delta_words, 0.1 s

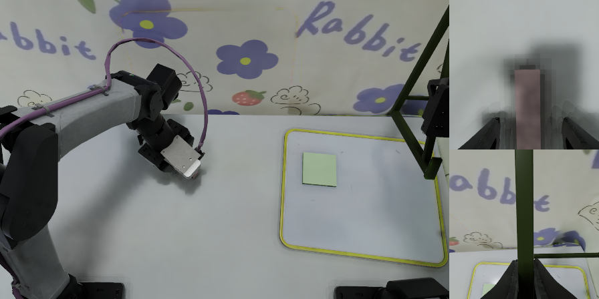R 299 388 248, 5 58 82, 100 0 -6, 9. L -116 690 244, 27 94 -21, -63 0 -78, 47. Camera 715, -1 93 37, 100 2 0

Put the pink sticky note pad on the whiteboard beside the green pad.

R right 0 tipaway 0 close 9 L right 5 down 9 away 1 ccw 1 close 1
